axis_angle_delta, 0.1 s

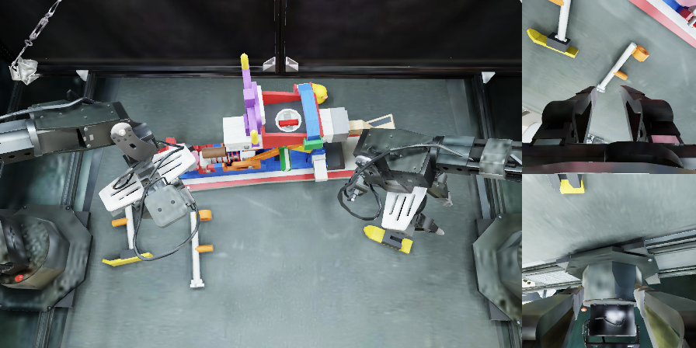R 71 -280 117, -27 -66 -70, 92 -39 1, 44. L 68 191 134, -32 -12 -94, 59 -80 -10, 27. Camera -127 -7 849, 35 5 -94, 3 -100 -4

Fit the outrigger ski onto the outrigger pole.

right position: 0.0 0.0 0.0; rotation: 0.48 0.07 -0.87 0.1; gripper: 4.5
left position: -1.3 1.4 -1.4; rotation: -0.20 0.45 -0.87 10.9; gripper: 2.8
